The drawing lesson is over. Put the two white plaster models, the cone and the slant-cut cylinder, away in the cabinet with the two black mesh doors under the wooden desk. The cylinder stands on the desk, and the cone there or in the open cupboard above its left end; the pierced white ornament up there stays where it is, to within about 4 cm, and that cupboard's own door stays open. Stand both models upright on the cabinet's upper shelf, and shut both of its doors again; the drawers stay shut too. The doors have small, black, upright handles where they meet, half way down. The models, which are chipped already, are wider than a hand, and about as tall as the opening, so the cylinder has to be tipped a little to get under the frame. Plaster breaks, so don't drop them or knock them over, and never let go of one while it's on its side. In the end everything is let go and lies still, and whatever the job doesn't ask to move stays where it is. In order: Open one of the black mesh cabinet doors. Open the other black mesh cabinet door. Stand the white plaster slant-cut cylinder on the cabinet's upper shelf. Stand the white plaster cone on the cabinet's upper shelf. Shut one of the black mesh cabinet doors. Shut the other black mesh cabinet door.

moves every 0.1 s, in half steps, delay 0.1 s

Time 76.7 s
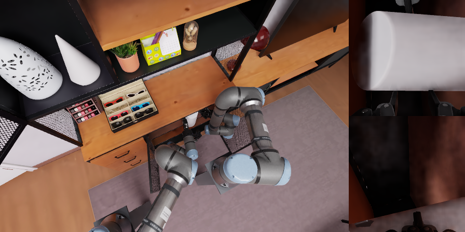C568 R545813389413530540515592465000 L519811370484523596505597478044

R476498523508494502500 L489504528509500500500
R476498523509496500500 L489504528510500499500
R477498521507496499500 L489504528508500498500
R479498521507496499500 L491504525508500498500
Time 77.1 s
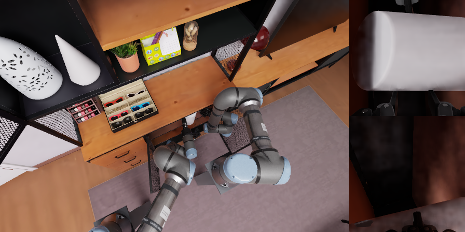C568 R543813392413528540516594469000 L517811374483519597505598482044

R483498514504498500500 L496502520
R484500512505498498500 L497504519
R485500510 L498504517505502498500
R486500508505498498500 L498504517
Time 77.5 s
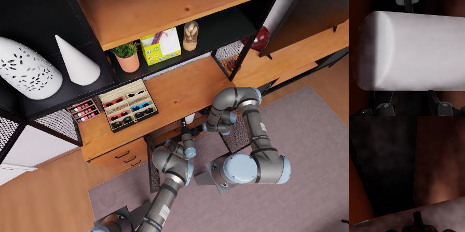C568 R541813395413527540516594471000 L515812376482516597506599485044

R486500508 L498504517505504498500
R486500508505498498500 L499504515
R487500507 L499504515504504497500
R488500505 L499504513
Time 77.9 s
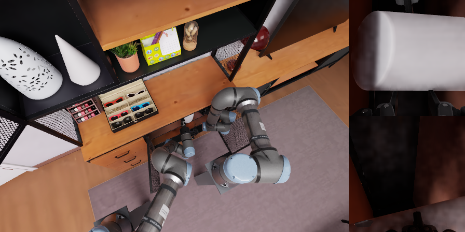C568 R540814397413527541517595473000 L514813378483514597507599486044

R488500505504498497500 L500502512
R489500503 L500502512504502497500
R491500504 L501502510
R491498504 L503502511
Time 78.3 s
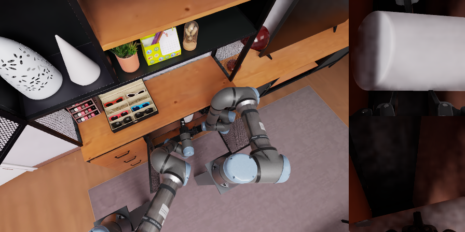C568 R540814398413528541518595474000 L513814379483514598507599487044

R491498504503498499500 L503500511
R492498502 L504500509
R492500502 L505502507
R493502501 L506502506
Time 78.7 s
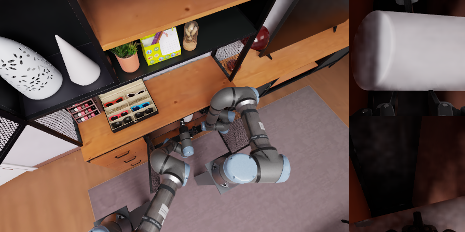C568 R539814398413528541519595475000 L512814380483513598508599488044

R493504501 L504504505
R494506499 L505506503
R496506500 L505506503
R496506498 L505506503
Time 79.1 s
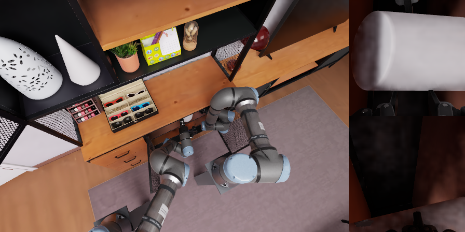C568 R539814399413528541519595475000 L512815380483513598508599489044

R496506498 L504506505
R496504498 L503504504
R496504498 L504502502
R496502498 L504502502
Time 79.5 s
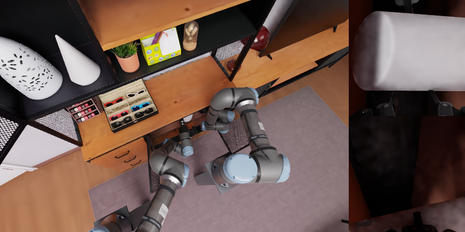C568 R539815399413528541519595475000 L512815380483513598508599489044

R497500496 L504500502
R497500496 L504500502
R497500496 L504500502
R497500496 L504498502
R497500496 L504498502
R497502496 L504500502
R497504496 L504502502
R497504496 L504504502
R497506496 L504504502
R497506496 L504506502
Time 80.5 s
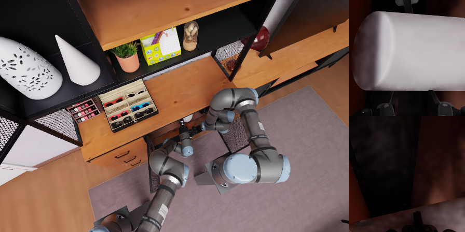C568 R539816399413528541519595476000 L512816380484513598508599488044

R497504496 L504504502
R497502496 L504502502
R497502496 L504502502
R497502496 L504502502
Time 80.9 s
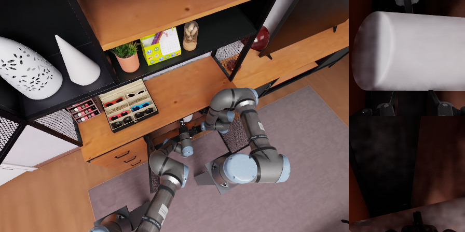C568 R539816399413528541519595476000 L512816380484512598508599489044

R497502496 L504502502
R497502496 L504502500
R497502496 L504500500
R497502496 L504500500
R499500497 L503498499
R503498499 L501498498
R506498501 L497496494
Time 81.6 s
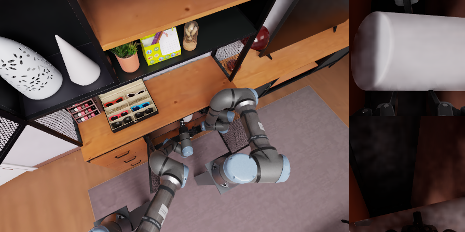C568 R539816399413528541519595476000 L512817380484513598508599488044

R512498502 L494494490
R522498498 L497494480
R530496491 L502494471
R535496487 L505494466
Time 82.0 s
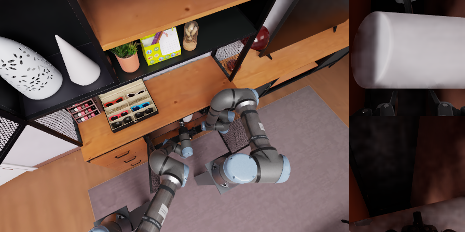C568 R540817399413528541519595475000 L512817379484513598508599488044

R536496484 L510496462
R535496483 L513496464
R531496481 L514496467
R528496481 L515496469
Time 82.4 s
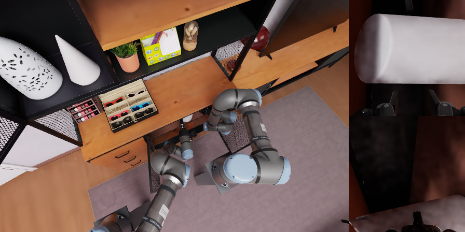C568 R544817397413528541519595475000 L512817374484513598508599488044

R524496481 L514496474
R521496482 L515496476
R520496484 L513496480
R518496485 L512496482
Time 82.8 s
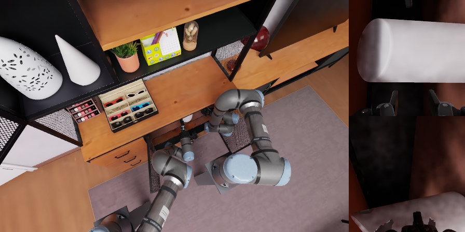C568 R547817394413528541519595475000 L514817371484513598508599488044

R516496488 L511496483
R515498490 L510494485
R514498492 L509494487
R512498491 L509494489
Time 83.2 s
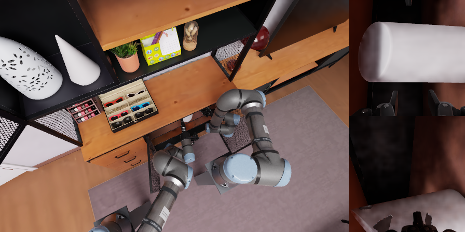C568 R549817393413528541519595475000 L515817368484513598508599488044

R511496492 L509496489
R511496492 L508496490
R508496493 L507496492
R507496495 L507496492
